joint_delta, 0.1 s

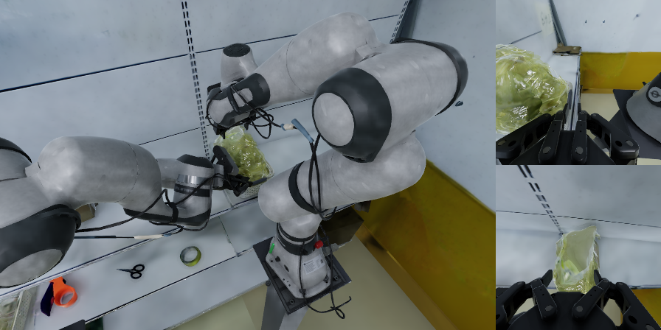R joints 3 -33 3 -163 -5 143 5, 393 -358 238, 24 -5 -97, 5 -100 6, 89. L joints -91 38 23 -104 -128 156 127, 248 -341 129, 4 -81 -58, -100 -5 0, 23. Camera -307 -83 874, 62 -29 -73, -42 -91 0

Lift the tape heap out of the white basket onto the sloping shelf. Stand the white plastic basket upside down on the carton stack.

R492542505497491548508500 L510536498535499496491501
